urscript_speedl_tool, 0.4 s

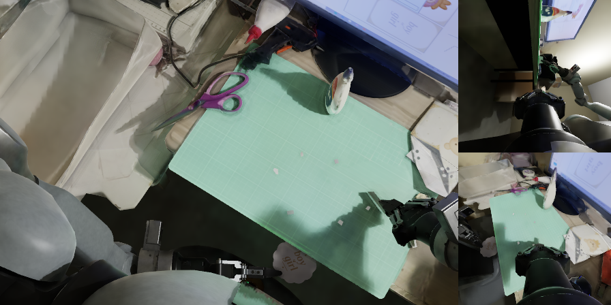R 272 983 156, -30 85 44, 83 0 56, 1. L 85 1020 36, 100 1 -1, 1 -100 -1, 1. Camera 1016, 0 97 25, 100 0 0

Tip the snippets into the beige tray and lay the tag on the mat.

speedl(in_tool([-0.007, -0.002, 0.012, 0.00, 0.00, 0.00]), a=5) # right
rq_move(255) # right
speedl(in_tool([0.000, 0.000, 0.000, 0.00, 0.00, 0.00]), a=5) # left
rq_move(255) # left
